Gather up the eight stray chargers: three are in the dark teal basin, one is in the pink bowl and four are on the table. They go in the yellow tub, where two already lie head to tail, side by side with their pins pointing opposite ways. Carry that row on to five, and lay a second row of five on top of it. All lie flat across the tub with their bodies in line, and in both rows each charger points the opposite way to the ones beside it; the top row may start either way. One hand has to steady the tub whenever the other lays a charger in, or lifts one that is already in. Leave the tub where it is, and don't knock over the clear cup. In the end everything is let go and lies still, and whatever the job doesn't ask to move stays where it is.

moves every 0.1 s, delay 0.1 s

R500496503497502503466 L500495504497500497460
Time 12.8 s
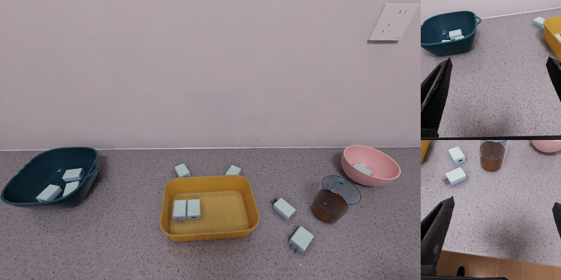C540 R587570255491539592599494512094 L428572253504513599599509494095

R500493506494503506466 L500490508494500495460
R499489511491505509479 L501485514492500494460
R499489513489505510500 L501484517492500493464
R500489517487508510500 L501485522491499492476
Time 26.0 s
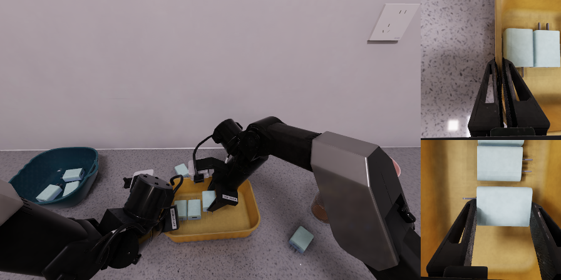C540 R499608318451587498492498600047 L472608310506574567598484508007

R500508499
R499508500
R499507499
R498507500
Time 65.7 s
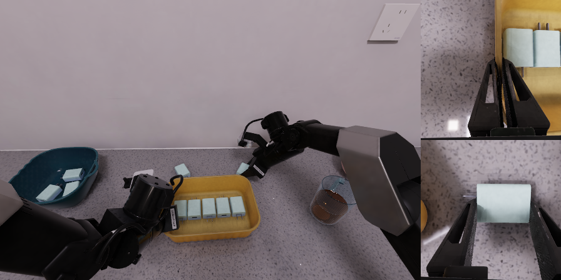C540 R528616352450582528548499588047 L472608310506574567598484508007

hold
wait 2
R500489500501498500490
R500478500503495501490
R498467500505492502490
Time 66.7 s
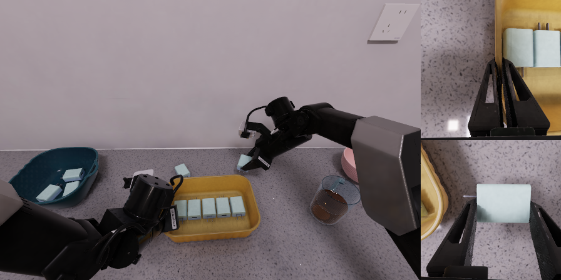C540 R527603349446580525535494594047 L472608310506574567598484508007

R493469476500491499490
R489477471499490499490
R488483467498490499490
R490492465496490499490
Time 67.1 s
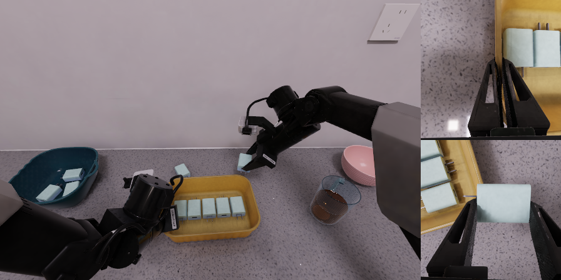C540 R524594339445582517522495597047 L472608310506574567598484508007

R490495467497489499490
R491499471498490499490
R491502473498490500490
R494500483499494501490
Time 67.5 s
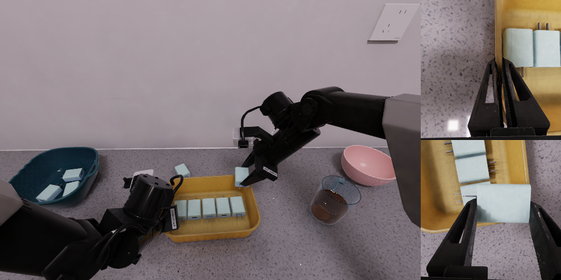C540 R521594326446584505508500600047 L472608310506574567598484508007

R496503489500494501490
R497505490501493502490
R497506491500494502490
R498506495500496501490
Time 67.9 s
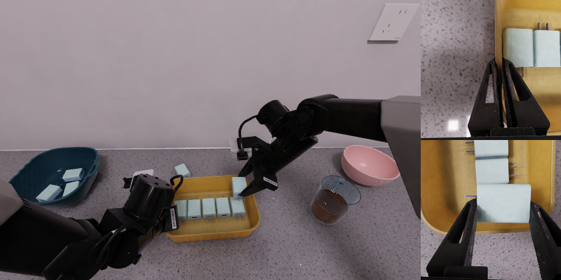C540 R519597321445584499499501600047 L472608310506574567598484508007

R499506498501496501490
R499507499501496501490
R499505499
R499505501
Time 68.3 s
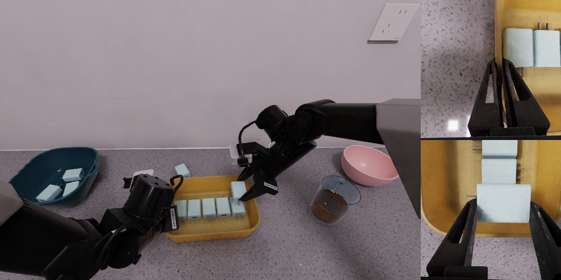C540 R519599319445583497494499600047 L472608310506574567598484508007

R501506501
R501507501
R502506502
R501503502
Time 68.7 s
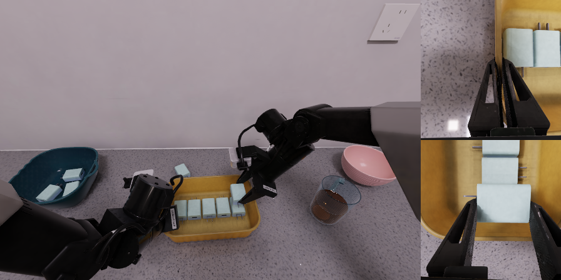C540 R519601319445583497493499600047 L472608310506574567598484508007

hold
R501499502
R501499502
R501499502
R501499502
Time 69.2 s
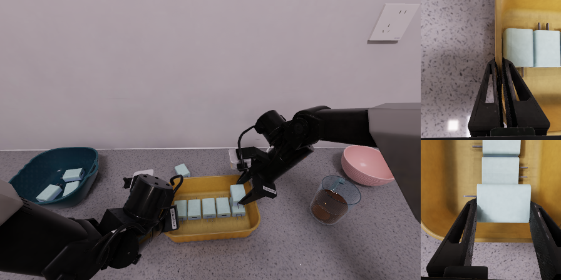C540 R519602319444583496493500600047 L472608310506574567598484508007

hold
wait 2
R500502500
R500504500
R500506500
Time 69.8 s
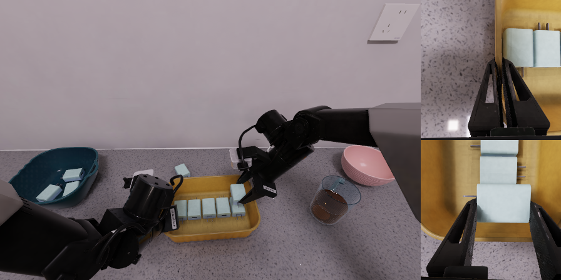C540 R519602320444583497493499600047 L472608310506574567598484508007

R500508500
R500508500
R500508499
R500508499
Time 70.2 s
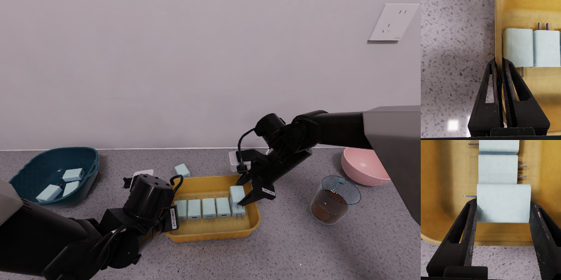C540 R519605320444583497493499600047 L472608310506574567598484508007

R500508499
R500506499
R501507499
R500507500
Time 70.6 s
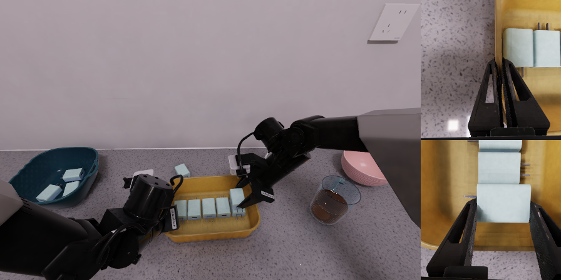C540 R519607320444583497493499600047 L472608310506574567598484508007

R501506500
R500505500
R500504499
R500503499500500501516
